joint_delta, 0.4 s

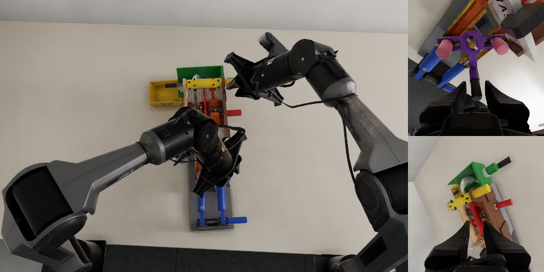R joints 21 106 -89 33 56 30, 387 -38 192, 19 54 -82, -34 -75 -57, 21. L joints -53 101 -73 -22 58 -93, 189 -30 136, -12 -33 -93, 82 -57 9, 30. Camera -3 12 840, 38 3 -93, 5 -100 -1

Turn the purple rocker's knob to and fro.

R500500500500500500499 L485487514522506513490
